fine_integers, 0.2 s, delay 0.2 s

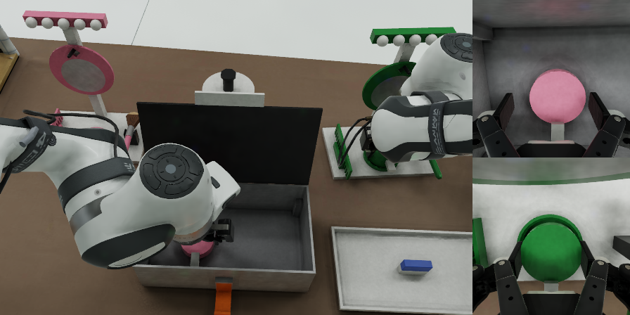R 598 -284 28, 19 2 -98, 13 -99 0, 65. L 356 104 26, 20 3 -98, 4 -100 -2, 88. Camera 36 4 733, 59 4 -81, 9 -100 1
59803,-28380,2788,-31122,-2009,-2965,6457,35646,10360,2554,-30998,-548,-3219,8760

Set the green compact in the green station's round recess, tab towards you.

59707,-28370,3175,-31116,-1892,-3093,8567,35896,9761,2286,-31167,-680,-3003,2972
